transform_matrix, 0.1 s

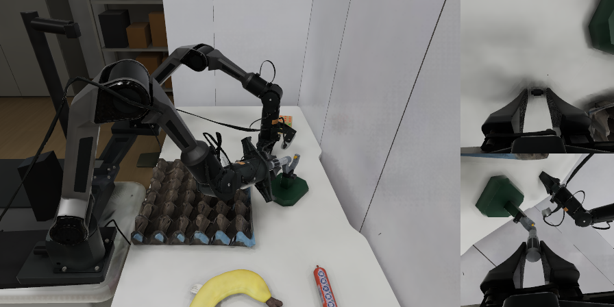R 419 -98 149, 66 69 -31, -34 63 69, 24. L 443 144 13, -3 -1 -100, -45 -89 2, 34. Camera 285 -711 598, 3 83 -56, 100 -3 0
right matrix: -0.672 -0.341 0.657 0.419 0.352 0.634 0.689 -0.098 -0.652 0.694 -0.306 0.149; gripper: 0.024
left matrix: 0.891 -0.453 -0.027 0.443 -0.453 -0.892 -0.007 0.144 -0.020 0.019 -1.000 0.013; gripper: 0.034

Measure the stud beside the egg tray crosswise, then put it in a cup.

right gripper: 0.017
left matrix: 0.891 -0.453 -0.026 0.444 -0.453 -0.892 -0.007 0.144 -0.020 0.018 -1.000 0.013; gripper: 0.010
